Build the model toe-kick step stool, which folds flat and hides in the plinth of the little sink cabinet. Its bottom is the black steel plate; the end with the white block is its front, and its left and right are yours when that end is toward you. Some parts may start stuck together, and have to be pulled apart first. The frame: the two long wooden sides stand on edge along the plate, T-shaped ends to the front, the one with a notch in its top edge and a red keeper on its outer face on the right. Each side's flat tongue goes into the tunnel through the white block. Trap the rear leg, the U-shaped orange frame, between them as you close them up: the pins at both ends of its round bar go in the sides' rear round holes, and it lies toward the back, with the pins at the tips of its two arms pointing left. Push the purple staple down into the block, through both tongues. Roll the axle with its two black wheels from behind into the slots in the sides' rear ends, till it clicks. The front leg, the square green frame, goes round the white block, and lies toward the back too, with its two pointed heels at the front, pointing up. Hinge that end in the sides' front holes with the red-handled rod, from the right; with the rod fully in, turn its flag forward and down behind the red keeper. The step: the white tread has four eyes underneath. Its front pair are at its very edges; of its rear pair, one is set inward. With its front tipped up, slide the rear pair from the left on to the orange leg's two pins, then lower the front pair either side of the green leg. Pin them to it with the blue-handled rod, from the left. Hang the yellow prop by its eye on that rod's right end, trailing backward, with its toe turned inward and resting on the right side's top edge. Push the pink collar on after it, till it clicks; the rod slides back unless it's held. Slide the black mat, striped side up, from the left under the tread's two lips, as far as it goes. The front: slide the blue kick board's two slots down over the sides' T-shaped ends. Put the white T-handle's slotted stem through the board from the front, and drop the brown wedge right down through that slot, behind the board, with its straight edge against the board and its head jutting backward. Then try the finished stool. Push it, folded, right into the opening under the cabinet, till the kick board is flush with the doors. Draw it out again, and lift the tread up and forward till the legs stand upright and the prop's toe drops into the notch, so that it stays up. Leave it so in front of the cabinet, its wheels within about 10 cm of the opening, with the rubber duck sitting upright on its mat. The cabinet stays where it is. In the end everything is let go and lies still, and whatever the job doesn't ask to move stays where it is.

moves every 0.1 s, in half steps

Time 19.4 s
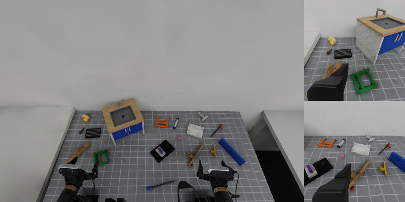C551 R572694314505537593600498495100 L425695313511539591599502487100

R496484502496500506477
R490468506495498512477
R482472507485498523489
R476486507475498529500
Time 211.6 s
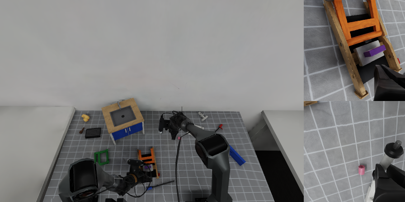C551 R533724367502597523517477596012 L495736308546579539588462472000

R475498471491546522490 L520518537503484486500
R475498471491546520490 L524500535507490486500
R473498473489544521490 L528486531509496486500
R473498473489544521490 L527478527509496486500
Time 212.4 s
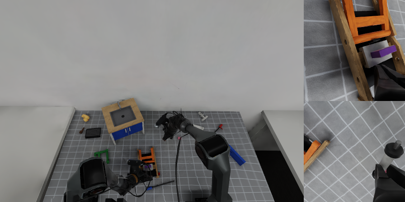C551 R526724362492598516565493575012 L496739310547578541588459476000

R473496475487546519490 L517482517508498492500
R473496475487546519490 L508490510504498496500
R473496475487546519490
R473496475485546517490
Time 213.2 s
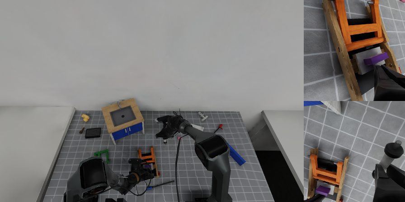C551 R520724356482598509594514532012 L498738313549575544587457476000

R473494475483546517490
R473492477483542515490
R475494479485538513490
R477494481487530511490
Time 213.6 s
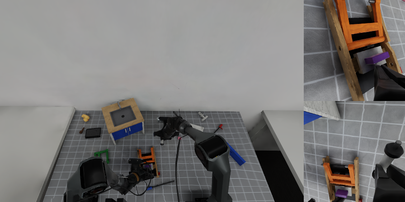C551 R517724354477597506597522508012 L498738312549576544587457476000

R479494483489528511490
R479494483487528511490
R479496483487530511490
R483496485490520506490
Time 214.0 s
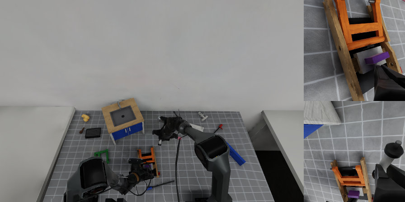C551 R514724353474596505596527491012 L498738312549576544587458476000

R487496489494510504490
R491498488
R494498490
R494498490
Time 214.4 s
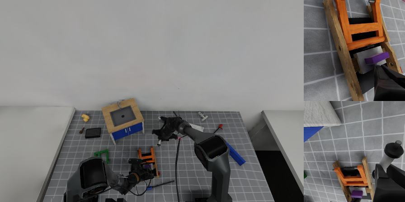C551 R514724353473596504595527488012 L498738312549576544587458476000

R494498490
R496498492
R496496494
R498498498
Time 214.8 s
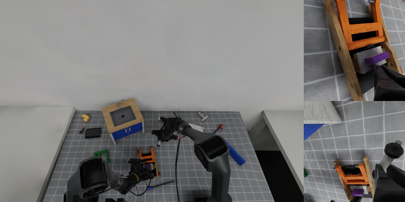C551 R513724352473596503595528487012 L498738312549576544587458476000

hold
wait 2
R492500496494514504490
R484502493488528507490
R478504491482540509490
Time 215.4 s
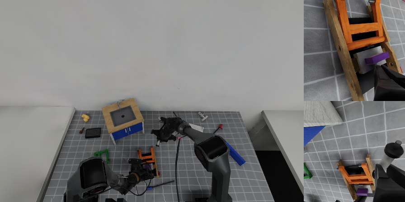C551 R511723351470595503593530479012 L498738312549576544587458476000

R474506491481544511490
R472510493479544511490
R472514493476544509490
R470516496476544509490
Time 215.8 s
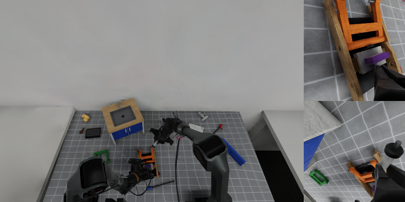C551 R507724349465594500583530453012 L498738312549576544587458476000

R468516500478544509490
R466518502478544509490
R464520506476544509490
R462522508476544509490
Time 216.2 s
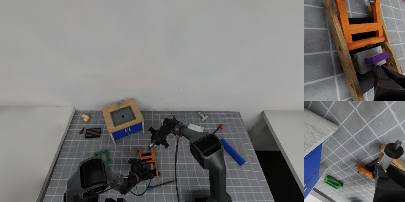C551 R502727348461592496567526431012 L498738312549576544587458476000

R462522508476544507490
R464522508476544507490
R464522508476544507490
R464524508476544507490
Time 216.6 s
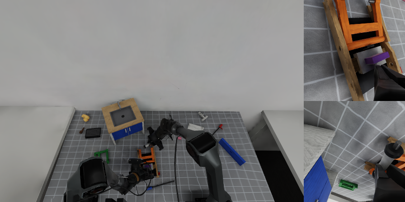C551 R497730348456590494548517414012 L498738312549576544587458476000

R464524508476544507490
R464526508476544505490
R464526510476544505490
R470532509480536505490
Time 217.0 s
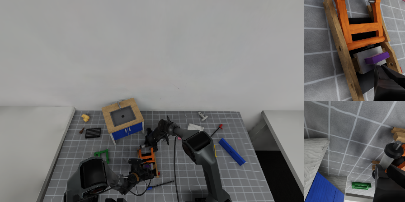C551 R492734348452587492526505404012 L498738312549576544587458476000

R478536509484528503490
R484536509490520502490
R491526510496512500490
R493522510498508500490
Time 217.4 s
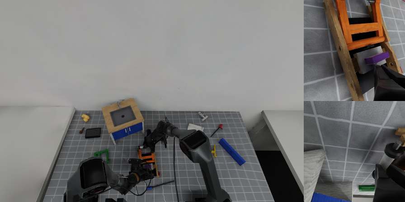C551 R490738348450586491517500401012 L498738312549576544587458476000

R495520510
R496522508
R496524508
R498522508
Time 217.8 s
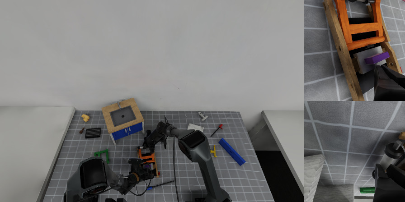C551 R489741348450586491515499401012 L498738312549576544587458476000

R498516506
R498512506
R498510506502500500514
R498508506502500500507
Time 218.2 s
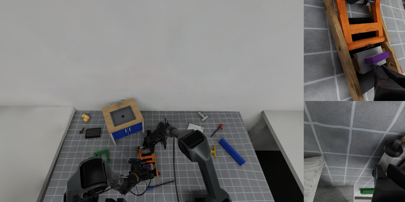C551 R489742348450586492515499401018 L498738312549576544587458476000

R498508506
R500510504
R500508504
R500506504
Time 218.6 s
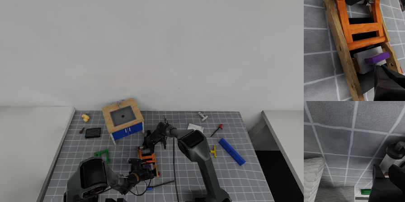C551 R489742349450586492515500401019 L498738312549576544587458476000

hold
hold
hold
R500500500501500488500
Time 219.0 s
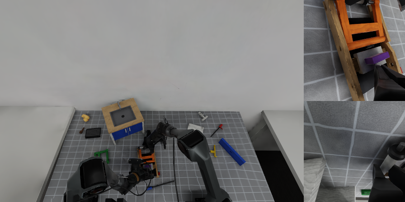C551 R489743349450586492515500401019 L498738312549576544587458476000

R500502500503500478500
R500502500504500470500
R502502500506500466500
R504500500504500464500
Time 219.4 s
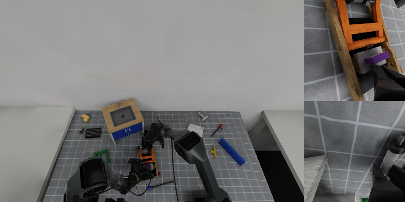C551 R488743350464593496516501401019 L498738312549576544587458476000

R506500496502500464500
R508500496501502474500
R510500496499502486500
R510500496498502494500
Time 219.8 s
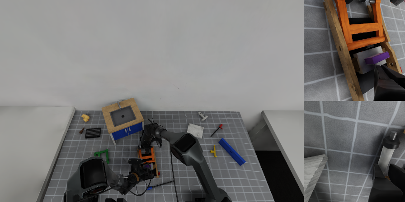C551 R488743349475597497516501401019 L498738312549576544587458476000

R508500496
R506500496498500496480
R506500496498500496480
R506498498498500498488
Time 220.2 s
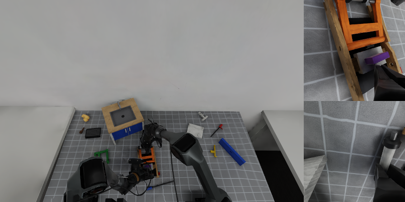C551 R488743349476597497515500401012 L498738312549576544587458476000

R504500498498500498488
R502500498500500498488
hold
hold
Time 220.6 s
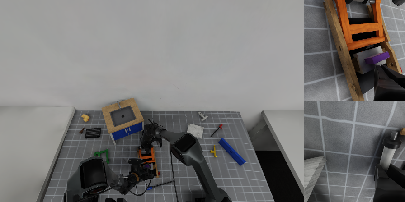C551 R489743349477597496515500401012 L498738312549576544587458476000

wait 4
R504498500498498502490
R506498502
R504498500
hold
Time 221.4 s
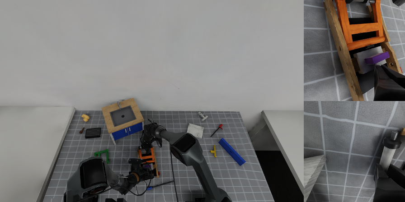C551 R489743349477597496517500401012 L498738312549576544587458476000

hold
hold
hold
hold
R504500492
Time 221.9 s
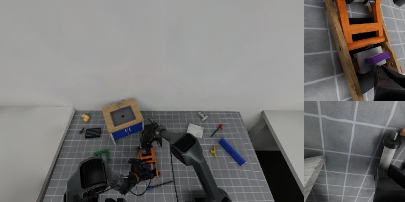C551 R489743348477597495517499401012 L498738312549576544587458476000

R503500486
R503500482
R501500482500500502490
R499500482
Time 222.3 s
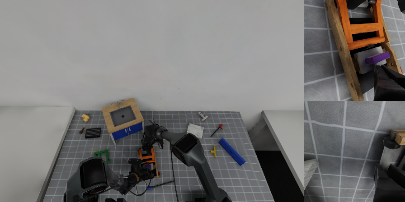C551 R491743346477597494516498401012 L498738312549576544587458476000

R499500480
R497500480
R495500478
R495500476
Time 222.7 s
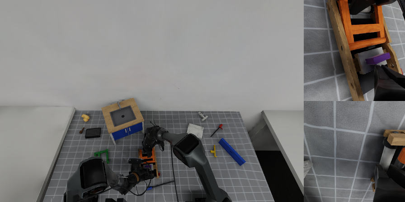C551 R492743343476597495515498401012 L498738312549576544587458476000

R495500476
R493500478
R493500484
R493498486
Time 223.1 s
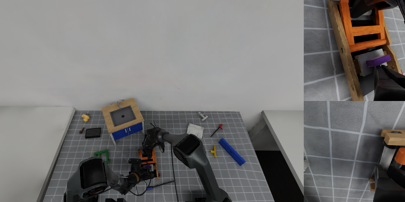C551 R492743342476597496515499401012 L498738312549576544587457476000

R493500486
R493500486
R492500492
R490500499
R490498504
R492498506
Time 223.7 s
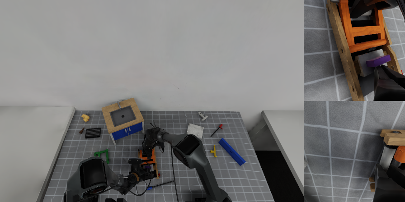C551 R491743341476597495516498401012 L498738312549576544587457476000

R492500506
R494500506
R494500506
R494500506
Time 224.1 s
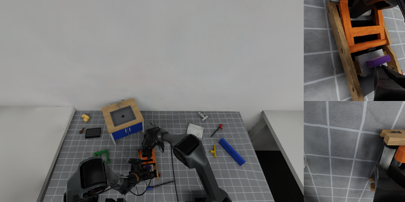C551 R491743341476597494516498401012 L498738312549576544587457476000

R494500506
R494500504
R496498506
R496498504
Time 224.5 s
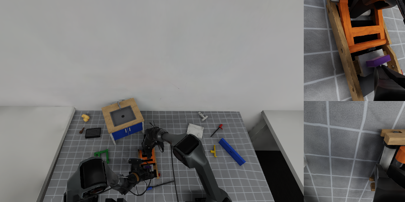C551 R491743341476597494516498401012 L498738312549576544587457476000

R496498504
R496498504
R498498502
R498500502
hold
R500500496502502502490 L500500504
R501500490500504502490 L500500506
R503500486 L500500508
R505500482500506500490 L500500510
R507502478498506500490 L500500508
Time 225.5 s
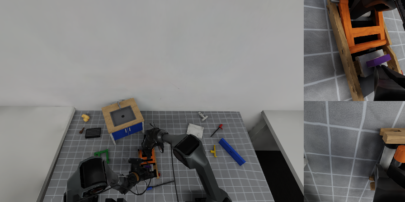C551 R491743341475597497515500401012 L497738313549576544587458476000

R507502474498506500490 L500500508
R507502476496504498490 L500500506
R505502476494504498490 L500500506
R505502476492504498490 L500500502
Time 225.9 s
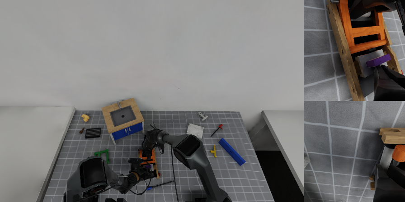C551 R491743341474597499514503401012 L497738313549576543587458476000

R507502476492504498490 L500500496
R505504482492502496490
R503502488492500496490
R504502494492500496490
R504502494492500498490
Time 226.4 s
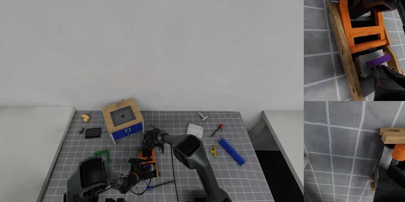C551 R491743341475597498514502401012 L497738313549576543587458476000

R504502494494500498490
R504504494
R504504494
R504504496
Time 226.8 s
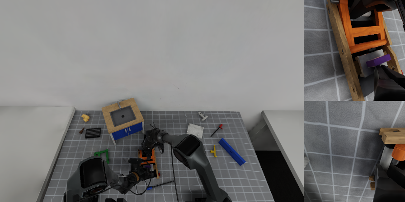C551 R490743341475597498514501401012 L497738313549576544587457477000

R504504494
R504502494
R504502496
R504502496
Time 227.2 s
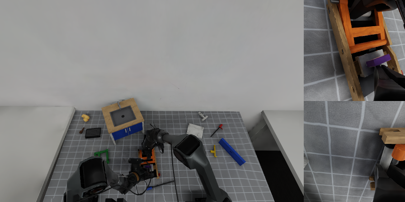C551 R491743341475597497514500401012 L498738313549576544587457476000

R504502496
R502502496
R502502498
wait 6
R500502502500500500514 L502484492
R500502504500500500507 L501466482
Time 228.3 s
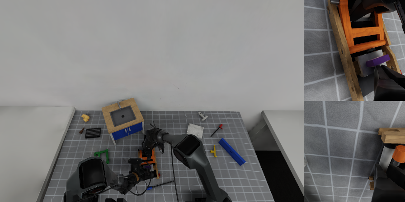C551 R491743341475597496514499401018 L498736312549575544587457476000

R500500504 L473460485502506508500
R500500504 L445462491503510516500
R498500508 L433474491501514520500
R502490508 L425486492499514522500
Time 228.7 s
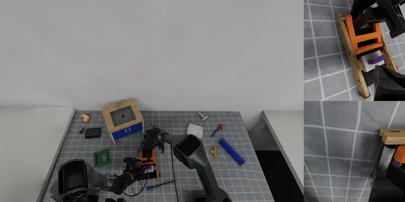C551 R491743340475597495514498401019 L490730311546577544588464471000

R504478510 L419492490499516522500
R506468510 L413496486501518524500
R504470510 L443498489499514516500
R505462514506500502500 L443500489499518518500
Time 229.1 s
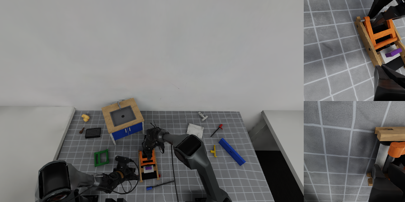C551 R491740339476597492514496401019 L477728310541581542590473465000

R507456516506500502500 L435502487499524522500
R509458518508500502500 L435504485499526524500
R509448526510500501514 L433506485499530526540
R510438532510500501514 L431506489499534528540
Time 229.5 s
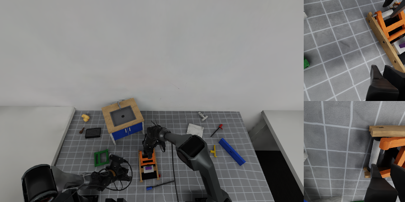C551 R493735338476597491515495401029 L466728310535586538588484455022

R525438551512500501507 L436506493498536530540
R540440570516502501500 L446506493497536528540
R548448576516502501500 L454504494497532524540
R556462579516502501500 L456504496497530522537
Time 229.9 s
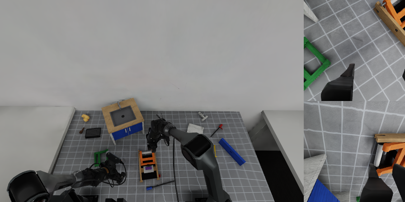C551 R499728346477597494512496401032 L457728310529590532581495441086

R558472579518502499500 L454502498495530522520
R560478579518502499500 L456502498495530522507
R566480579518502499500 L456498500495530522500
R570482577518502499500 L454496504495530520500
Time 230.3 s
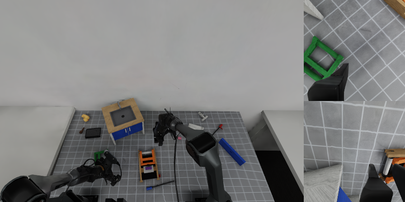C551 R509726355478597498510500400032 L448729310522594526572502431099

R570484575516502497500 L454494504495530520500
R574486570516502497500 L454494506495532520500
R576488568516502495500 L452494508493530520500
R577492564516502495500 L450494510493530520500
